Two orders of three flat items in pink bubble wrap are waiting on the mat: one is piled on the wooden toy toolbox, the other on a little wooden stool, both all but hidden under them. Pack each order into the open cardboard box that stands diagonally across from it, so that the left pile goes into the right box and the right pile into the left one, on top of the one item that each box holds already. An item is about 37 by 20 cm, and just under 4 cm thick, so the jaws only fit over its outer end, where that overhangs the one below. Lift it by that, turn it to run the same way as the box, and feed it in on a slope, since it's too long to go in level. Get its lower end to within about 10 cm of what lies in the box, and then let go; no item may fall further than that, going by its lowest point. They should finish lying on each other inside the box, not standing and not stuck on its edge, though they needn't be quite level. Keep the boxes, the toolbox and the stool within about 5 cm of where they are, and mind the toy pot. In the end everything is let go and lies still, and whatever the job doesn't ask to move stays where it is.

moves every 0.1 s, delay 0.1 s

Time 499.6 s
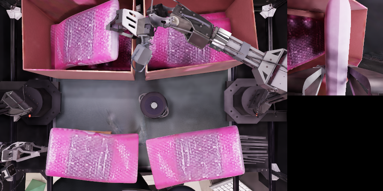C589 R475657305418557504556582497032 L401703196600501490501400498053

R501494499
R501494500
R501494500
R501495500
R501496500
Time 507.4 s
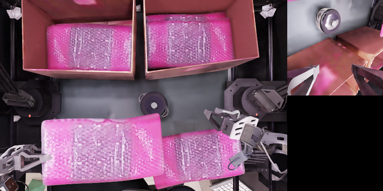C589 R554659240440574531578563501053 L436649209599512502512401494031

R519509485502499502500 L526468510497501504490
R513506489502498502500 L519475507497501503490
R514506490502499502500 L518476508497501502490
R517508489502500503500 L519473508497502503490
R520509486502498503500 L522471511497502503490
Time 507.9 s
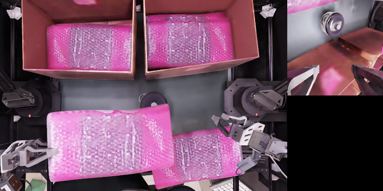C589 R562662234438572531576565501053 L445641216598519503519402494031

R521510484503497503500 L524469515497501502490
R523511485503498504500 L524468516497502501490
R519509487503498504500 L519471512496502500490
R521510485503497504500 L519471513496501500490
R523511485502497506500 L520469514497502500490
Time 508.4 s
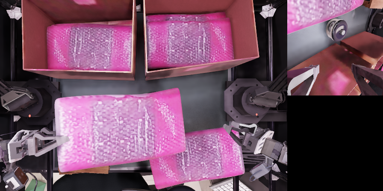C589 R572667227433568529572569504053 L454632226597525507525403495031

R520509487503496505500 L517472511496502499490
R522510486503496506500 L519472514496501498490
R525513485502496508500 L520471514497501497490
R522510487502496507500 L518472511497501497490
R523511487502495508500 L518473515497500497490
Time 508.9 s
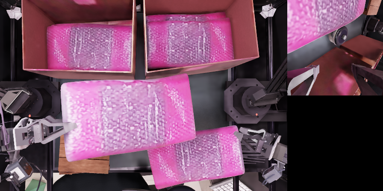C589 R582671221426562525565575508053 L462625236595528509529404496031

R525514487501496510500 L520472517497501496490
R524512487501495509500 L518473515497501496490
R524514487501493511500 L519471520496500495490
R525517487500493514500 L520473520496500495490
R522514489500493513500 L518474516496500494490
